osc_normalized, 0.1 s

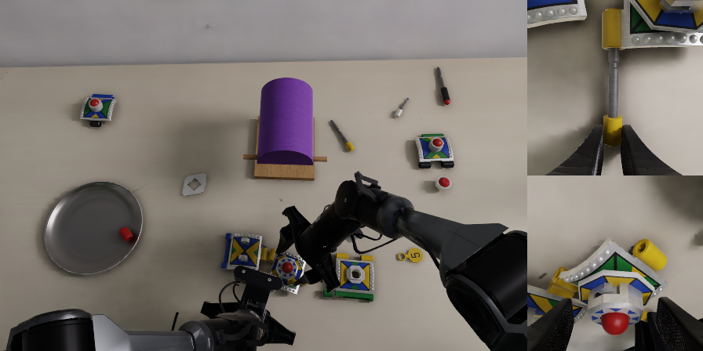R 211 -31 53, -22 44 -87, -88 -47 -2, 61. L 121 44 18, 25 -4 -97, -31 -95 -4, 12. Camera 10 -1 872, 43 3 -90, 1 -100 -3

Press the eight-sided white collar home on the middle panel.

[0.000, 0.000, 0.000, 0.000, 0.000, 0.000, -0.24, 0.000, 0.000, 0.000, 0.000, 0.000, 0.000, 1.00]
